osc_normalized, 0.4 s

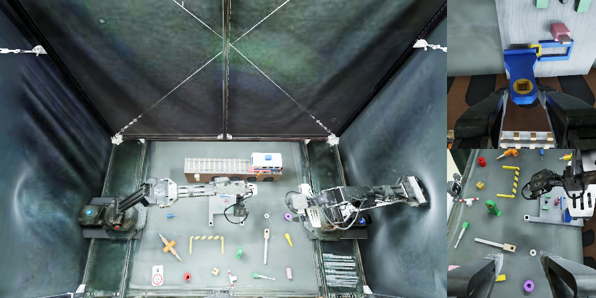R -28 -239 286, -6 59 -80, 99 12 1, 43. L 118 -62 103, 25 1 -97, -2 100 0, 30. Camera -228 7 1228, 44 0 -90, 0 -100 0

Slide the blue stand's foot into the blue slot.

[-0.006, 0.001, -0.002, 0.000, 0.000, 0.000, -0.39, -0.004, 0.003, -0.022, 0.000, 0.000, 0.000, 0.45]
